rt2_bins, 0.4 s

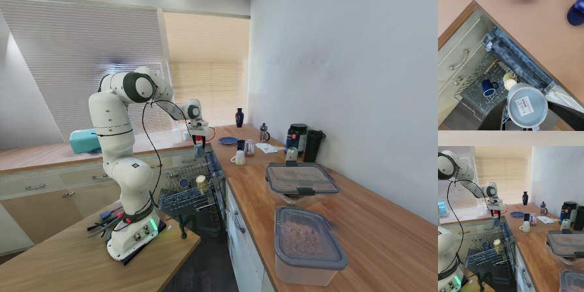R 525 49 100, -4 -7 -100, -8 -99 7, 79. Camera -215 -598 489, 78 50 -37, 52 -85 -4

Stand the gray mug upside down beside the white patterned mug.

0 153 91 140 133 124 98 136
